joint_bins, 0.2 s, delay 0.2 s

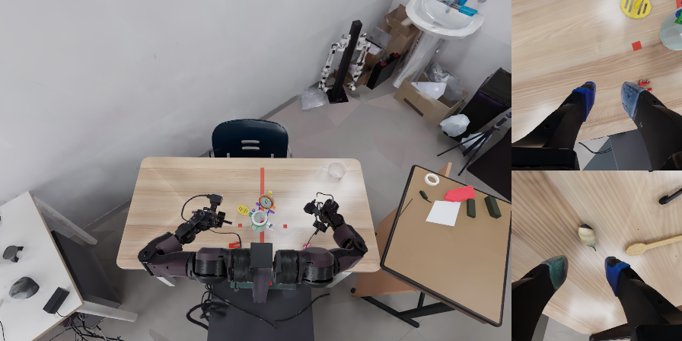R joints 34 47 -51 68 37 38 -52, 283 -277 58, 3 -3 -100, 83 -55 4, 35. L joints -24 -70 41 120 -66 25 55, 261 194 185, 40 -11 -91, -27 -96 0, 25. Camera -195 22 1337, 51 1 -86, 2 -100 0

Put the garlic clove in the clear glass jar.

128 125 126 121 123 128 135 101 128 128 128 128 128 128 128 68
